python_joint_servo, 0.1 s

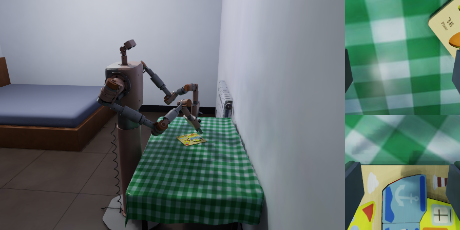R joints 149 -100 -145 -67 26 79 28, 531 68 62, 49 26 -83, 50 -87 2, 51. L joints -130 -86 141 -92 -35 112 -48, 496 194 89, 1 -1 -100, -18 -98 1, 60. Camera 513 -1776 863, -10 93 -34, 99 10 0
right.servo_j([2.595, -1.753, -2.527, -1.171, 0.452, 1.385, 0.481])
right.gripper.move(0.051)
left.servo_j([-2.264, -1.506, 2.462, -1.613, -0.613, 1.961, -0.836])
left.gripper.move(0.060)

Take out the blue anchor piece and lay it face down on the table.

right.servo_j([2.593, -1.754, -2.531, -1.165, 0.452, 1.381, 0.478])
right.gripper.move(0.050)
left.servo_j([-2.255, -1.506, 2.458, -1.633, -0.607, 1.975, -0.875])
left.gripper.move(0.059)
